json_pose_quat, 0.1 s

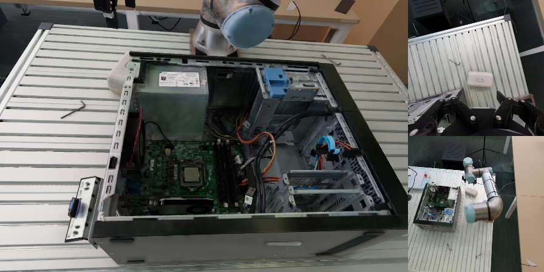R 199 -243 192, 0 0 -100, -97 25 0, 88. Camera 735 -123 484, -59 11 -80, 5 99 10
{"arm": {"position": [0.199, -0.243, 0.192], "rotation": [0.000, 0.611, -0.792, -0.003], "gripper": 0.088}}

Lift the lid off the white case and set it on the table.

{"arm": {"position": [0.197, -0.247, 0.169], "rotation": [0.000, 0.727, -0.687, -0.002]}}
